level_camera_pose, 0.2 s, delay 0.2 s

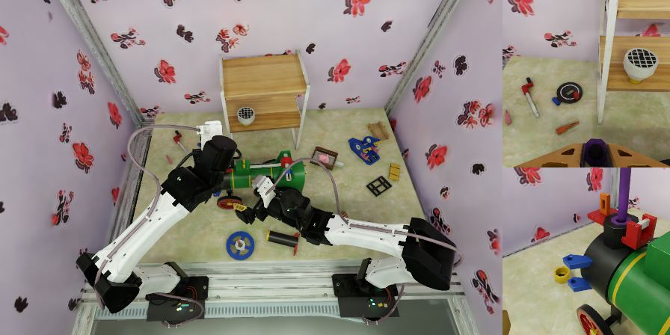R -31 741 363, -81 22 54, 56 4 83, 93. L -115 609 456, -7 43 90, 100 0 8, 13. Camera 961, -2 85 53, 100 2 0
R492685341419522554556504583093 L471652364493543590600500508013

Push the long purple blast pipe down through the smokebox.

L472657364492545589600502508000
